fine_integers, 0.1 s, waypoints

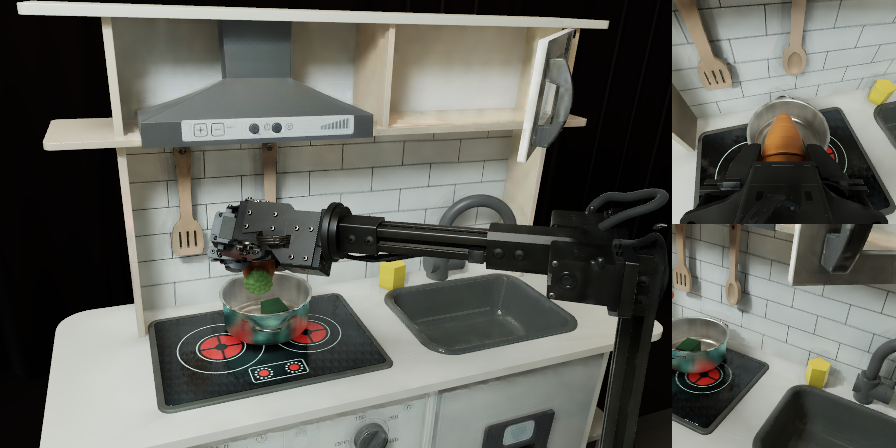R 347 181 133, 76 -26 -59, -30 -95 2, 37. Camera -210 351 410, 84 -40 -37, -42 -91 4
34739,18096,13295,26389,-3962,13319,3683

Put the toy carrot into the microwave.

34326,14772,15832,25856,-4646,13532,0
